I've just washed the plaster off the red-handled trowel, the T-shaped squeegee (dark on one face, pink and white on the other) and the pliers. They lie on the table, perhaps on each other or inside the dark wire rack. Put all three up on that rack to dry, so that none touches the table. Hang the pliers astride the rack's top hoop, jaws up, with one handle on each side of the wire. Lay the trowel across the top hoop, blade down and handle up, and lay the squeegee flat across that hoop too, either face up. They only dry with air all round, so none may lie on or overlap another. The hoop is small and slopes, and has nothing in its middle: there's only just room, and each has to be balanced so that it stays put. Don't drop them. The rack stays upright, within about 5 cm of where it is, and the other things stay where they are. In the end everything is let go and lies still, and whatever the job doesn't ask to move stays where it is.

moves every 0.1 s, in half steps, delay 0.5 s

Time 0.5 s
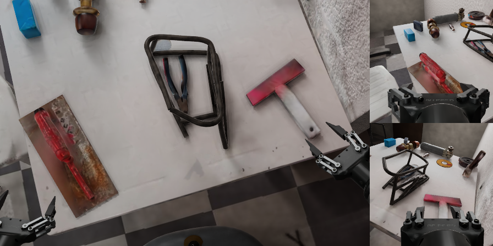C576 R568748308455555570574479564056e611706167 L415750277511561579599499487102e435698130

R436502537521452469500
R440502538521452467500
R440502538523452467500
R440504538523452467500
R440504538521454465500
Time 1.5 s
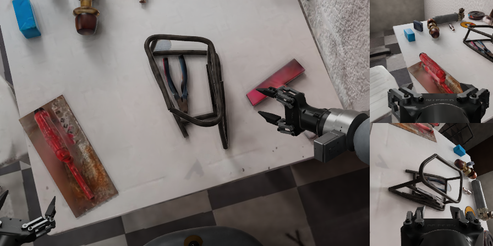C576 R538749325438563546486433572055e641700220 L415750277511561579599499487102e435698130

R434504539521456465500
R436506539521458463500
R436510539522460461500
R434512537524460461500
R437524531524460461500e437470588
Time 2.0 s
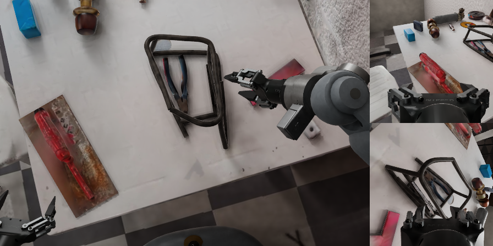C576 R523751336446577535434436539055e628710251 L415750277511561579599499487102e435698130

R442536524522462461500e444460583
R464544513519468464500
R476548501514474472500
R487548492506486485500e489480523
R489540492e501476518
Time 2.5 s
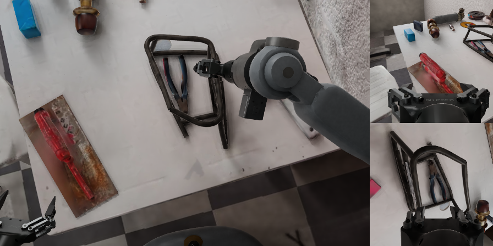C576 R508754345462586535408460499055e610713274 L415750277511561579599499487102e435698130

R500522500
R502508500
hold
hold
R494518497
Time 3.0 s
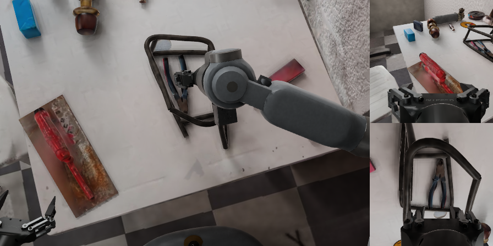C576 R500764347474589539405483475055e601707285 L415750277511561579599499487102e435698130

R491538493
R486562484
R484570482498498498500e488510498
R484568482e486510500
R486562488500498498500
R489546490
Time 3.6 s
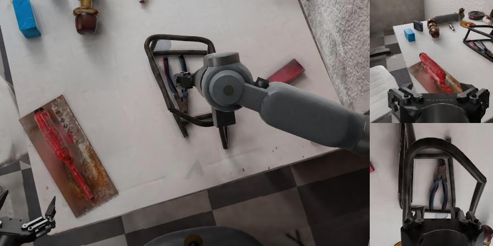C576 R499768347475588540405484475055e601707286 L415750277511561579599499487102e435698130

R495534489
R500514498
R502506500500498498500
R510500501504498488500
R518496503505500478500
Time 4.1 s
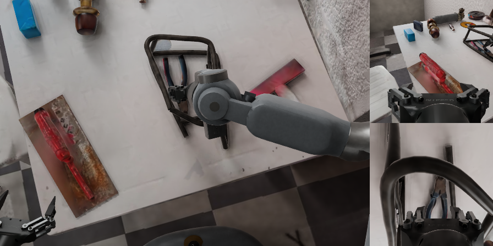C576 R496781345475588540405485474055e598710285 L415750277511561579599499487102e435698130

R508496501504500484500
R502502500503500494500
R504510501e501486510
R500510500e500486512
R504506501500498498460
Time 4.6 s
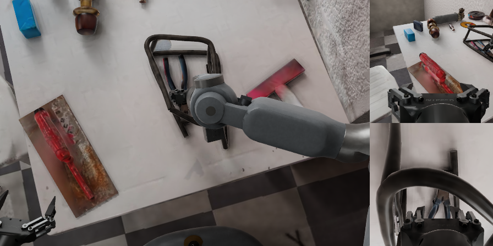C576 R497785344480589540404491473055e597711285 L415750277511561579599499487102e435698130

R504504501500500498460
R504504501500500498460
R504504501498500498460
R504504501498500500460
R504504501500500500460
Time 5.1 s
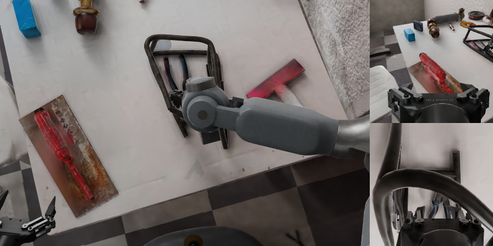C576 R497786344484589542404495473050e594709288 L415750277511561579599499487102e435698130

R504502501
R504502499
R502504498
hold
hold
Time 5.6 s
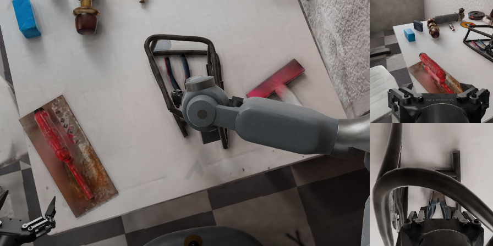C576 R498786344484589542404496473042e594709288 L415750277511561579599499487102e435698130

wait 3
R503490496500500502490
R503476494499500504490
R501452492499500510490
R499432490498500514490
R501414490497500520490
R503402490497498524490
R512390490498498532490
R520382489496500540490
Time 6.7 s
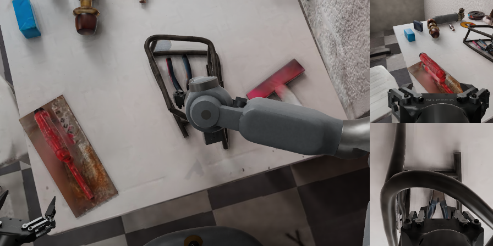C576 R499784343483590541404494473042e597708287 L415750277511561579599499487102e435698130

R517394496507500548490
R506408501521500551490
R503438492515498555490
R501450492506496557490
R508468501494500556490
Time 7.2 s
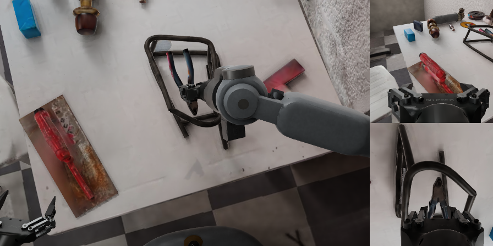C576 R500763339463586536408472473042e612702282 L415750277511561579599499487102e435698130

R507478505486502555490
R503482507475506549490e509516463
R501482506467508546490e500524474
R493476505464510543490
R491478505460514539490
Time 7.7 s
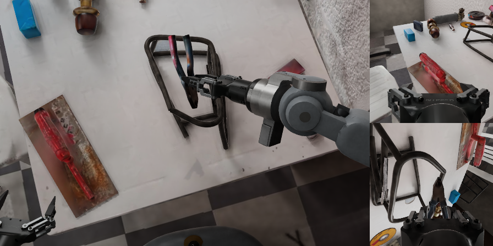C576 R500745338430557542429437467042e632696264 L415750277511561579599499487102e435698130

R487476504456518536490
R485476504457520534490
R484480502457522530490
R480478499456524528490
R477476495456526528490
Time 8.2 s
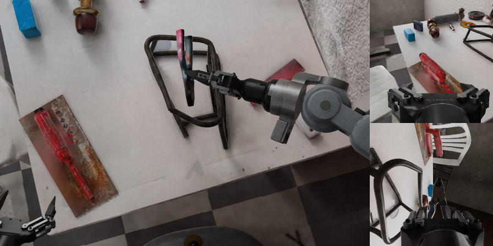C576 R499740338412530536466406494042e635699255 L415750277511561579599499487102e435698130

R477474495458528526490e483540475
R477476493460530527490e478546473
R477472495462532529490
R475474494462532527490
R475472494462534527490
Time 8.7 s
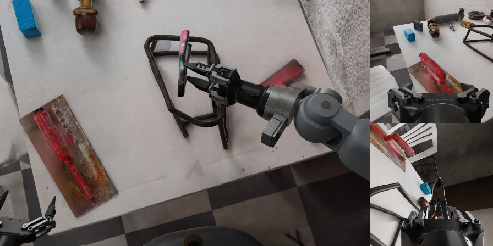C576 R496737339413522545496408538042e633704252 L415750277511561579599499487102e435698130

R475470494466536527490
R475470494468536528490
R475472494468538530490
R474470496468540530490e406574479
R475472494470542528490
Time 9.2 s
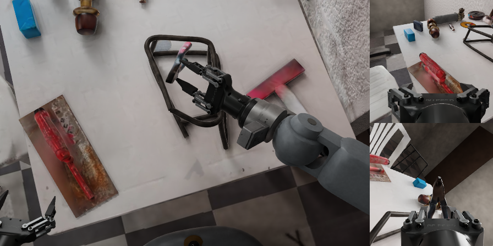C576 R493735339425525561531431566042e626715247 L415750277511561579599499487102e435698130

R475474494472542526490
R480482499471546522490e443486617
R476486497468550526490e391528567
R475490494474544525490e382546524
R478494495483534520490
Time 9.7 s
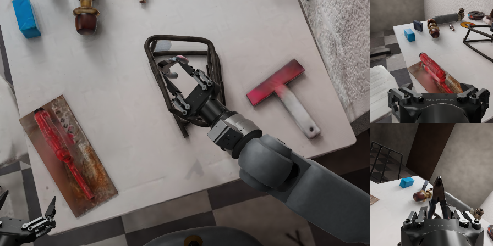C576 R489732339443532575564461566042e610731241 L415750277511561579599499487102e435698130

R492502499490526515490
R494504499492518511490e466504513
R500500502495508505490e493492523
R499490506
R502492502
